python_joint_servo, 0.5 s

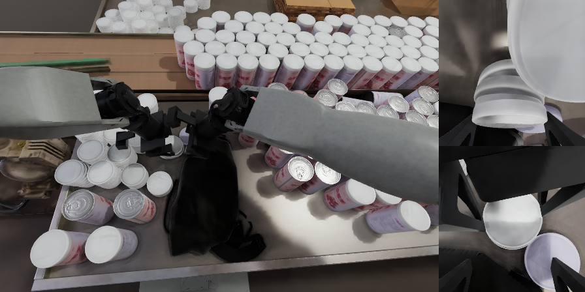R joints -47 -41 80 90 -27 -28 35, 527 -20 55, 7 58 -81, 99 -12 0, 73. L joints 69 37 -107 -88 -137 -35 -25, 534 35 38, 5 -34 -94, 99 10 2, 64. Camera 259 -60 550, 45 -9 -89, -8 -100 6
right.servo_j([-0.817, -0.711, 1.391, 1.573, -0.465, -0.496, 0.614])
right.gripper.move(0.073)
left.servo_j([1.201, 0.642, -1.873, -1.543, -2.391, -0.603, -0.433])
left.gripper.move(0.064)

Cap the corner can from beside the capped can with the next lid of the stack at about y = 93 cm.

left.servo_j([1.278, 0.724, -1.856, -1.661, -2.372, -0.661, -0.462])
left.gripper.move(0.060)
